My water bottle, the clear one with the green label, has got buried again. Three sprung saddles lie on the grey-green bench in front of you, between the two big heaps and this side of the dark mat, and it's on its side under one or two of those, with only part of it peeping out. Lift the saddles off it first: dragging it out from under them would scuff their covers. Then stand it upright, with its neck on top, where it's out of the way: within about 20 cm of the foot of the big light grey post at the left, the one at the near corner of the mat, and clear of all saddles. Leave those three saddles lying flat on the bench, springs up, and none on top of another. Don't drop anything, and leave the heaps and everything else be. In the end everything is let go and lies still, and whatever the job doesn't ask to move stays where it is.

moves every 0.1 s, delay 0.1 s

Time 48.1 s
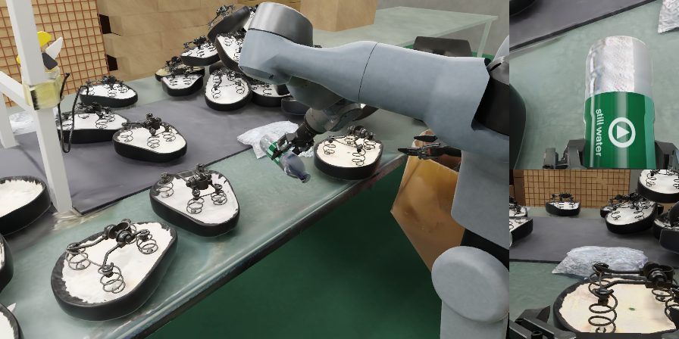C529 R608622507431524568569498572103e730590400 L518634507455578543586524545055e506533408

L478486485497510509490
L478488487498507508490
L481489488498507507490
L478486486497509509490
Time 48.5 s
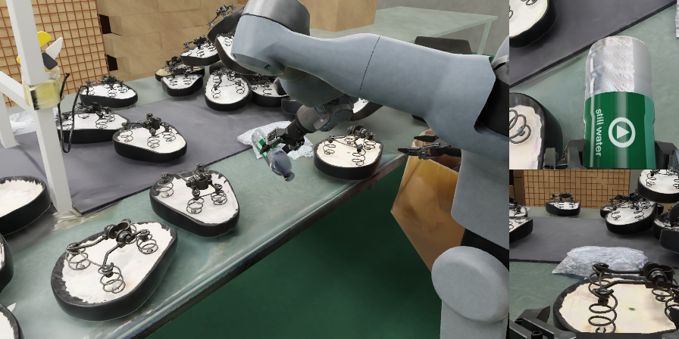C529 R608622507431524568569498572103e730590400 L509629502451574546587536534055e503527401

L479488487498506508490
L481489488497507507490
L476488485496510509490
L477488488498506507490
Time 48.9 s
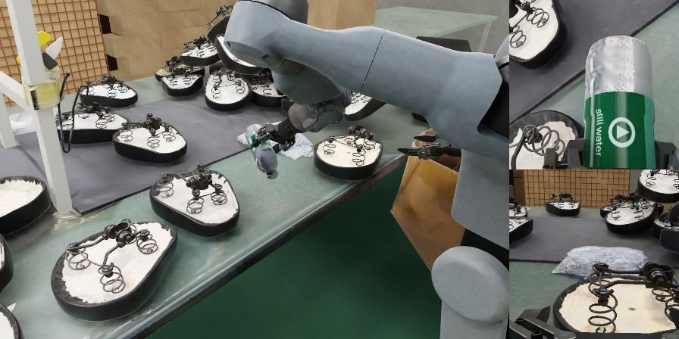C529 R608622507431524568569498572103e730590400 L500623497448570550585548522055e502522394

L480491487496506506490
L475489487495509509490
L475490488497506507490
L477493487496506506490e505479488
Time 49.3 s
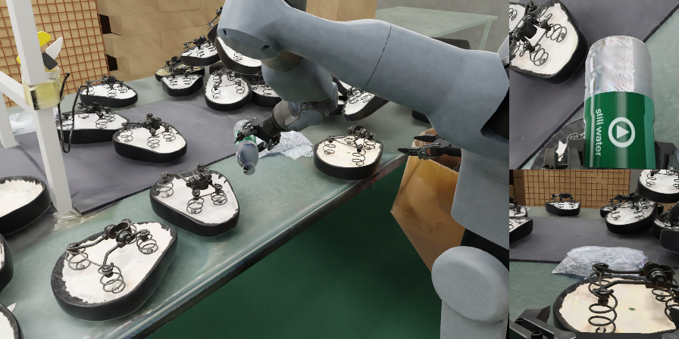C529 R608622507431524568569498572103e730590400 L490618492446566552581558510055e501516385

L473491486494509508490e508473489
L475490489496506508490
L474491489496505507490
L471493487493508508490
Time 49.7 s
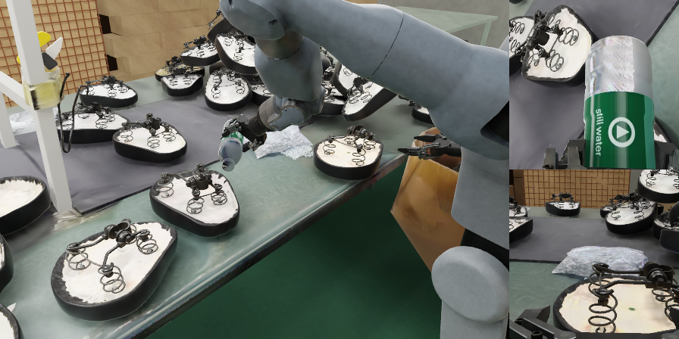C529 R608622507431524568569498572103e730590400 L481615488445564554575566497055e503509380

L472492488495505507490e510477497
L472492489495505507490e512475502
L468491488493508509490
L470493489495505507490
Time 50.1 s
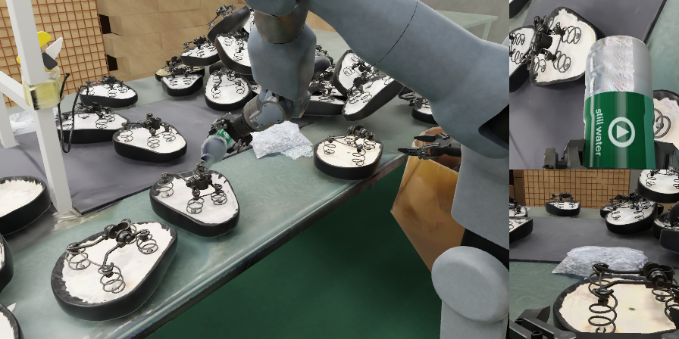C529 R608622507431524568569498572103e730590400 L473613484445563555568572485055e506502378

L471494489494505507490
L467494488492507508490e511483504
L470493490494504507490e510485506
L470492491494505508490
